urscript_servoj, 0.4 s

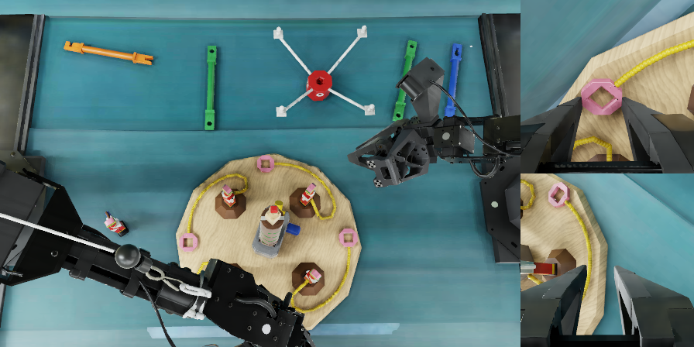R joints -12 -17 62 -8 1 49, 74 -149 89, 17 67 -72, 63 -64 -44, 21. L joints -21 38 -16 0 68 113, -186 -8 24, 0 1 -100, 71 71 1, 29. Camera -160 12 775, 28 -1 -96, 0 -100 1
servoj([-0.2150, -0.2945, 1.0810, -0.1355, 0.0183, 0.8601]) # right
rq_move(179) # right
servoj([-0.3697, 0.6685, -0.2734, -0.0049, 1.1846, 1.9663]) # left
rq_move(148) # left

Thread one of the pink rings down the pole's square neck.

servoj([-0.3140, -0.1918, 0.8657, 0.2296, 0.3400, 0.4450]) # right
rq_move(138) # right
servoj([-0.3951, 0.5574, -0.2312, -0.0052, 1.2524, 1.8881]) # left
rq_move(186) # left
